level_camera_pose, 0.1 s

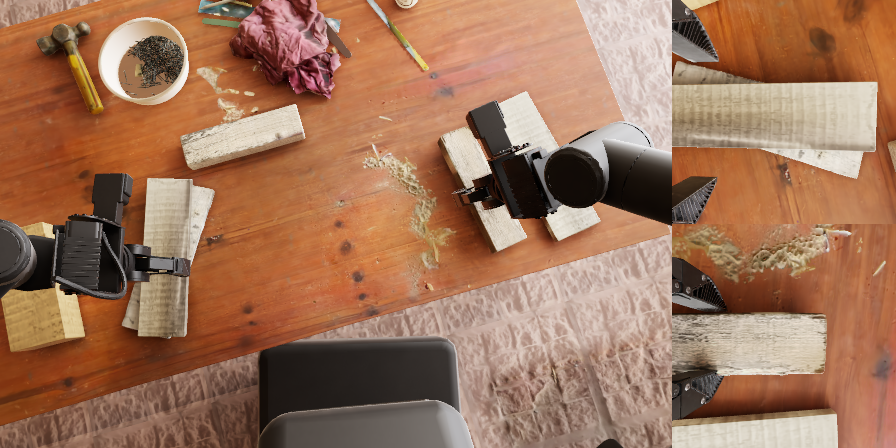R 224 918 225, -8 98 19, 92 0 39, 60. L -351 867 71, 0 100 0, 100 0 1, 108. Camera 945, -4 98 17, 100 4 0
R556730306492598519592500539060 L412717268500600500600500501108

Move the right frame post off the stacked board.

R556732306492598519592500540019
